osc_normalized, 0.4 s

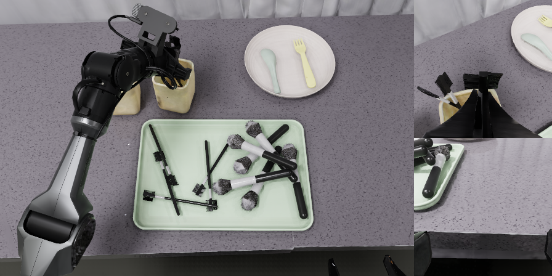R 177 -280 35, 94 7 -33, 6 -100 -3, 100. L 566 78 178, 68 -37 -63, -50 -87 -3, 4. Camera 8 -2 857, 47 1 -88, 1 -100 -1

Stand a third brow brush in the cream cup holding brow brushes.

[0.000, 0.000, 0.000, 0.000, 0.000, 0.000, -1.00, 0.021, -0.002, -0.169, 0.026, 0.072, -0.002, 1.00]
